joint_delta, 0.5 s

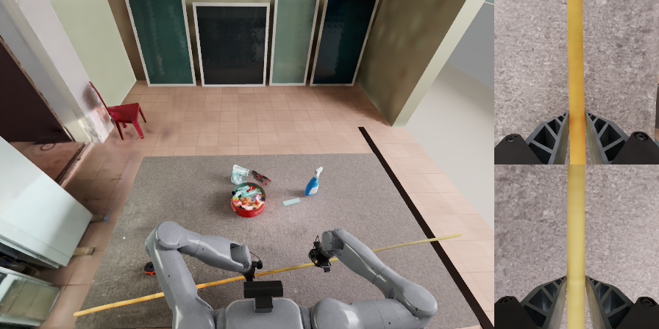R joints 2 -4 -20 -115 8 19 69, 293 -307 177, -2 15 -99, 99 13 0, 15. L joints -18 -60 43 -126 -94 37 9, 252 11 156, 3 -27 -96, -99 -12 1, 14. Camera -112 58 1326, 69 -3 -72, -3 -100 1

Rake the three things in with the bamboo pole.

R503437506512501513505485 L494554528468507485527486
